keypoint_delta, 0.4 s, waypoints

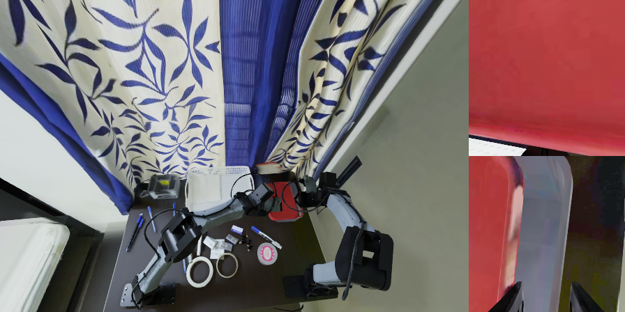R 305 809 390, -29 87 40, 95 23 18, 34. L 137 829 379, 40 82 41, 2 44 -90, 0. Camera 901, 0 78 63, 100 0 0

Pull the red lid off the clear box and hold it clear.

R506499503499499503508500505 L485480499503497505502496504
